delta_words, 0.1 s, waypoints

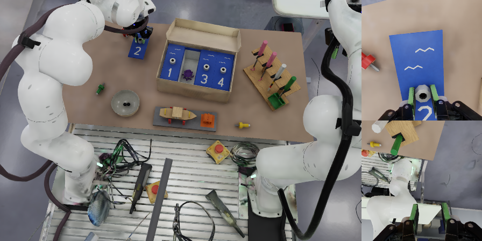R 541 771 554, 8 87 -48, 98 2 20, 41. L -179 1103 859, -1 100 -1, 98 1 -19, 25. Camera 1162, 1 93 37, 100 -1 0

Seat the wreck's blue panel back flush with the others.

R right 1 near 1 tipaway 0 close 1 L right 1 up 43 away 1 tipaway 0 close 25
